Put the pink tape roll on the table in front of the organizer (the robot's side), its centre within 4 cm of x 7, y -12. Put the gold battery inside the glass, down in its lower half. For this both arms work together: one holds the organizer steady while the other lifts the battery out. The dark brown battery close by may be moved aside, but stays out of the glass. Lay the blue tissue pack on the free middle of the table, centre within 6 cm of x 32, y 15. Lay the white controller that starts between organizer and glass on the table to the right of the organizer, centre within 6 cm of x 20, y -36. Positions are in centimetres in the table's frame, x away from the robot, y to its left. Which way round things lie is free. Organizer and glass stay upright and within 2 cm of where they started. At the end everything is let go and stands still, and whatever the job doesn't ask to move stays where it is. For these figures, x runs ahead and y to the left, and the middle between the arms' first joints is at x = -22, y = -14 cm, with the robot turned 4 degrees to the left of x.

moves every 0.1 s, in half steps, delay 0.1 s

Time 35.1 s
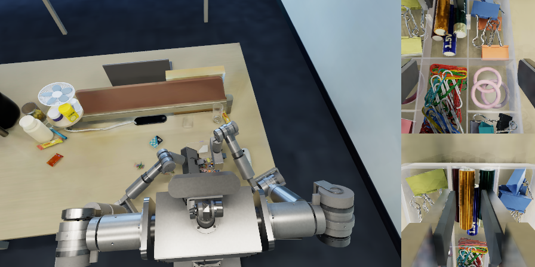C560 R516800377499600499514499401016e564761327 L503800370564576509514500401064e404772309

R504506502
R500502500
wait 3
R502502500500500500495
R502502500500500500495
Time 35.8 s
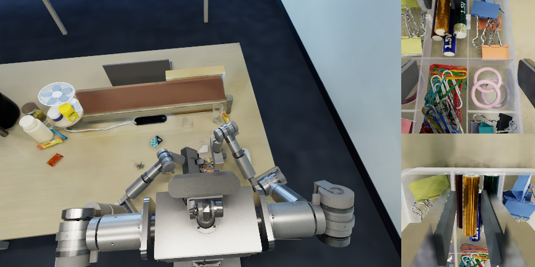C560 R516801377499600499514499401015e566761328 L503800370564576509514500401064e404772309

R502502500500500500495
R500502500500500500495
R500500500500500500495e508500507
R502500500500500500495e508500507
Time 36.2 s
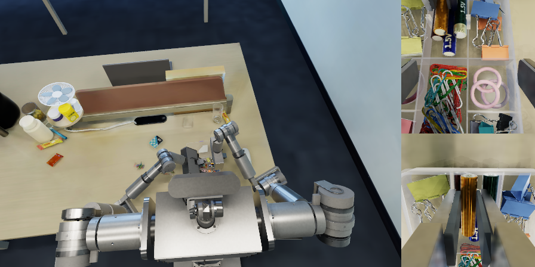C560 R516801377499600499514499401009e566761328 L503800370564576509514500401064e404772309

R504486502500500498495
R502470502500500500495
R512476505500500500507
R526490506
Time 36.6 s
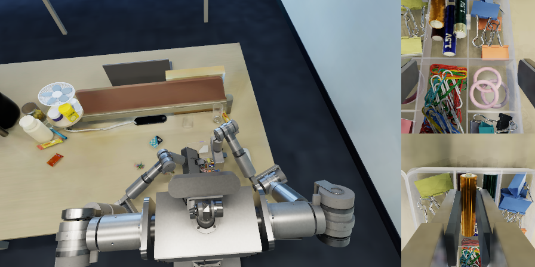C560 R517798377500600499514499401009e567761329 L504800369564576509513500401064e404772309

R520504503e533504514
R510512503e529504514
R508508505
hold
